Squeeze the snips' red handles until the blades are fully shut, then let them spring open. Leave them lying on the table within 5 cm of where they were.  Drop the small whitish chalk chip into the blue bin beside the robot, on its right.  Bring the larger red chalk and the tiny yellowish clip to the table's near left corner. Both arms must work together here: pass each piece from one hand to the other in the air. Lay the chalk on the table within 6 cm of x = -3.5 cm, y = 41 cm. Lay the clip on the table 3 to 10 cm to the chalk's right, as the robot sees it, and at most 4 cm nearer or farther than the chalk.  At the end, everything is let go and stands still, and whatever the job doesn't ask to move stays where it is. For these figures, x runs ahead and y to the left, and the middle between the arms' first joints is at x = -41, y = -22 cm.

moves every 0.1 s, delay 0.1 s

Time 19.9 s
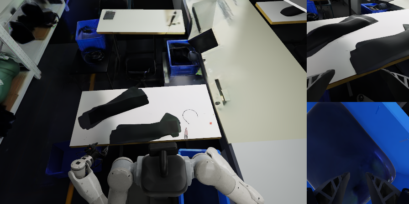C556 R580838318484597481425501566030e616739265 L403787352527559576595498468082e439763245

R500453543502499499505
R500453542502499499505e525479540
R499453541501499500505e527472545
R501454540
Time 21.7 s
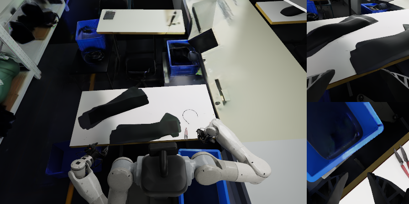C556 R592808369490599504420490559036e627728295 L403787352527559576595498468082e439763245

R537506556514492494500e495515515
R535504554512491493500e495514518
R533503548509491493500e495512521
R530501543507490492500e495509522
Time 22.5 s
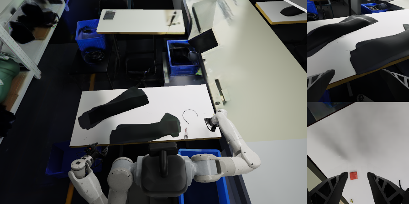C556 R616810403506597524406498533036e624735309 L403787352527559576595498468082e439763245

R509498511500497497500e498500508
R503499504e499500504
hold
hold
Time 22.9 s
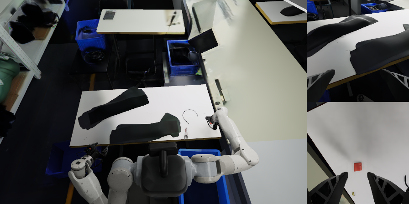C556 R618810405508597524405500530036e623736311 L403787352527559576595498468082e439763245

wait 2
R499506501501499500495
R499512502501499500495
R499516501
R499516501e499498506
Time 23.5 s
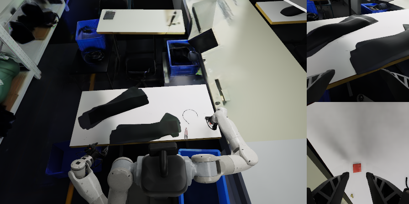C556 R618813406508596525404500529032e623736312 L403787352527559576595498468082e439763245

R499515502e500496507
R503514502
R501510501
R500504500499500500495
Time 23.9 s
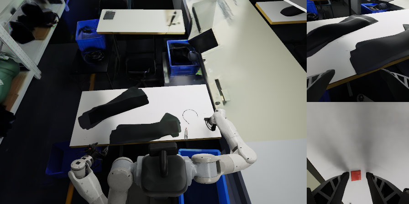C556 R618818407508596525404500529032e622737314 L403787352527559576595498468082e439763245

R500501500500499500495
R500501500500499500494e502496501
R501501499500500500494
R500501498499500500494
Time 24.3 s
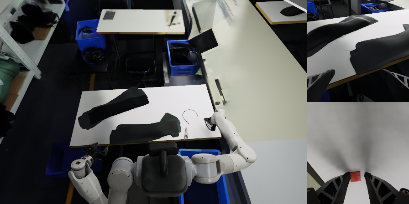C556 R618818407507596525404500529024e622737314 L403787352527559576595498468082e439763245

R500501499500500500494
R500501500500500500494
R499501499500500500494
R500501499500500500494
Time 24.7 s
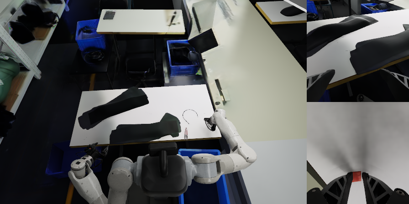C556 R618818407508596525404500529017e622736314 L403787352527559576595498468082e439763245

R499501499500500500494
R500501499499500500495
R500501499499500500495
R500494499500500500507
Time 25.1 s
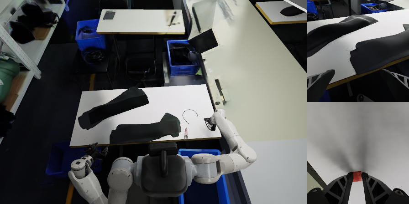C556 R618818407507597525404500529016e622736314 L403787352527559576595498468082e439763245

R500487499
R490469501
R479456502
R473449504e506479502
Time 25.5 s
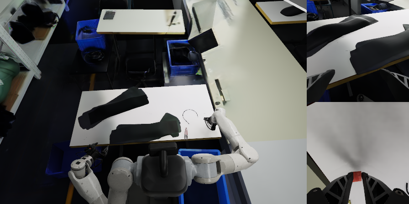C556 R613809405507597523404500529016e624732314 L403787352527559576595498468082e439763245

R474450503e505480504
R485468503
R495487504
R502498501
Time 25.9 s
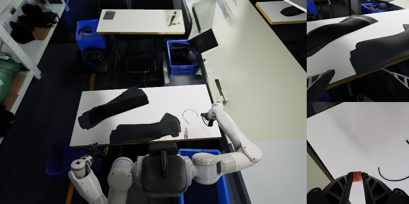C556 R606797406507597525404500529016e625728314 L403787352527559576595498468082e439763245

R502498501
R502498501
R502498501
R501498501
R501498501
hold
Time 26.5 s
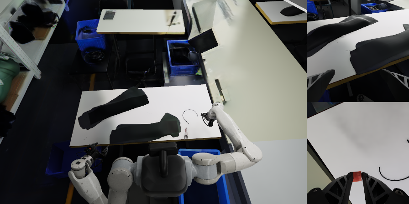C556 R607797406507597525404500529016e625728314 L403787352527559576595498468082e439763245

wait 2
L502500503501501500500e499501502
L509499513504504499500e498506508
L519497527509509498500e495511517
L529494540513514497500e492516525
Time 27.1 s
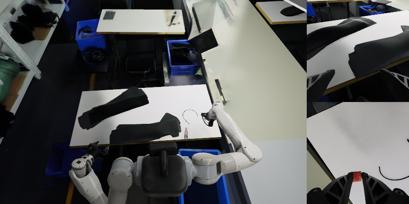C556 R607797406507597525404500529016e625728314 L407787357532554578593500462082e438765249

L538490549516518497500e489518534
L546485555520521498500e488519541
L553479557522523499500e488518548
L559474557524525500500e486515554
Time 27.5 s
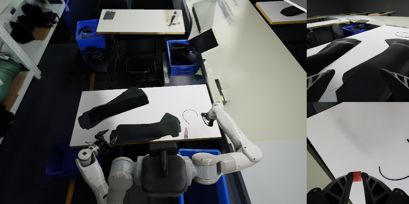C556 R607797406507597525404500529016e625728314 L426781378556531576578512438082e433772265

L563469554526527502500e485511559
L565468548526527505500e484505562
L564467542526527507500e484499563
L560469534526526509500e484492563
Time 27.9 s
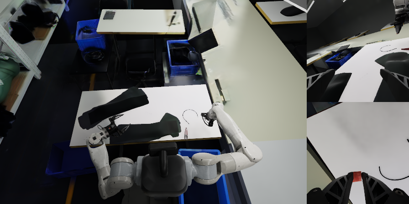C556 R607797406507597525404500529016e625728314 L453767398582510556547544423082e427774288

L553473528525525510500e485486560
L546478522524523512500e485480556
L537483518522520513500e486476551
L528488515520518514500e487474544
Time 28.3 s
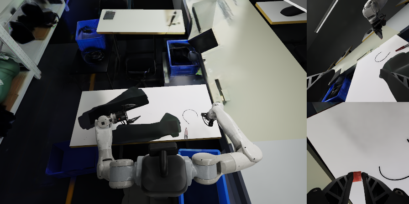C556 R607797406507597525404500529016e625728314 L473758408595510529512575435082e421767311

L518491513519515514500e488472539
L510494512517512513500e489473531
L504497510513510511500e491475525
L500499509510507509500e493479519
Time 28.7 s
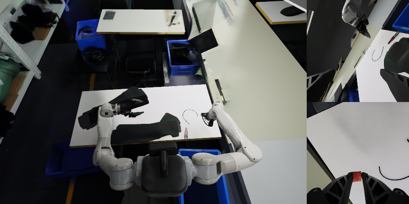C556 R607797406507597525404500529016e625728314 L478755412596523514486588456082e417758324

L498499507508505507500e495484513
L498500504505503504500e497490508
L498500502e499496503
hold
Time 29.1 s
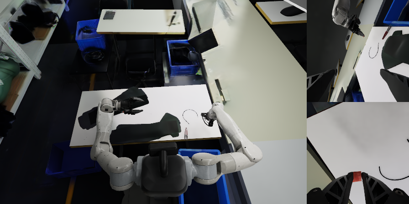C556 R607797406507597525404500529016e625728314 L478755414595528511478590463082e415753329

hold
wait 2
R497501502500501501500e499502502
R489503506500504506500e497506505
R477506512501509512500e493512510
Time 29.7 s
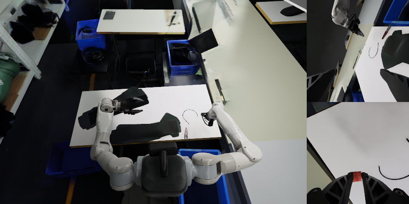C556 R606797406506597525405498530016e624728315 L478755414595528511478590463082e415753329

R467508517500514517500e490518514
R456508521499517521500e485522519
R446507524497520525500e481524523
R436504525494522529500e476526526
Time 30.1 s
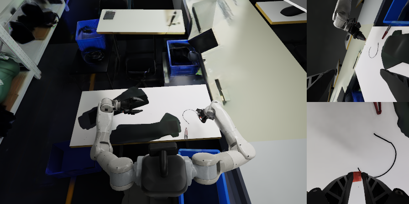C556 R587800414482595525420471553016e618737322 L477755414595528511478590463082e415753329

R427501524489522532500e471526529
R419496520485522534500e466525530
R413489516481521535500e463523530
R408482511476518535500e459520530
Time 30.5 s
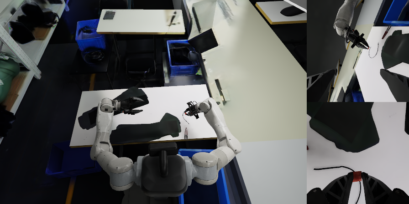C556 R554798422444581517461456581016e605746334 L477755414595528511478590463082e415753329

R405474506473514535500e455516530
R405465500471510534500e454513527
R410459495469506533500e454509524
R417453491469502531500e454506521
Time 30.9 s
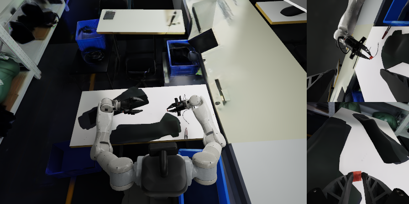C556 R520787422415553502489480597016e590752343 L477755414595528511478590463082e415753329

R428450489470499528500e457503518
R438450488472497525500e461500514
R450455489476496520500e465499511
R461462490480495516500e471498508
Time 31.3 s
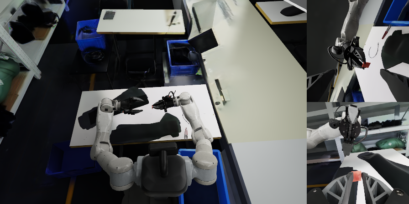C556 R489764416402511484487522597016e573753351 L477755414595528511478590463082e415753329

R473470493486496513500e479498506
R485484496492497507500e488498503
R494495498496499502500e495500501
R498499500
